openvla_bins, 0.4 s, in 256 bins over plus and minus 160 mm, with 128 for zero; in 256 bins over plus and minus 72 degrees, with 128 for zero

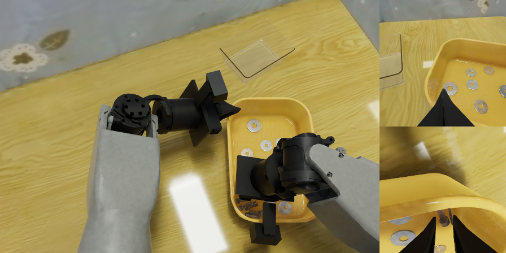R 107 114 652, -23 31 92, -97 -16 -18, 21. L 84 -30 653, 88 -8 47, 28 89 -37, 0. Camera 662, 0 -40 -92

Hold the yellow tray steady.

128 128 129 127 128 128 25 128 128 128 128 128 128 0
